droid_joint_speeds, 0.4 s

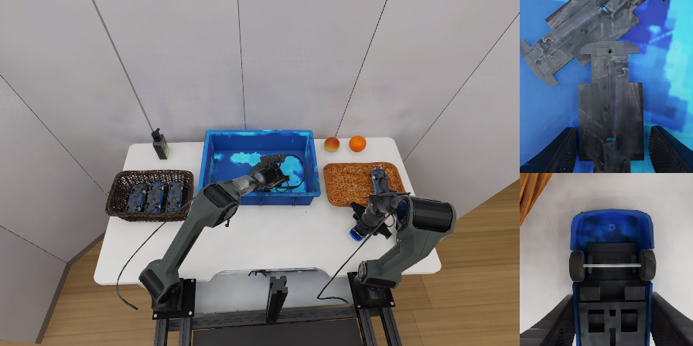R joints -12 91 -27 -18 24 58, 207 -368 35, 7 -11 -99, -78 -62 1, 49. L joints -46 142 -105 25 48 -70, 410 -16 17, 37 7 -92, 15 -99 -2, 51. Camera -192 35 1018, 55 -2 -84, -4 -100 0

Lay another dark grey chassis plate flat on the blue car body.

[0.00, 0.00, 0.00, 0.00, 0.00, 0.00, 0.59, -0.01, 0.00, 0.00, 0.02, 0.01, -0.02, 0.64]
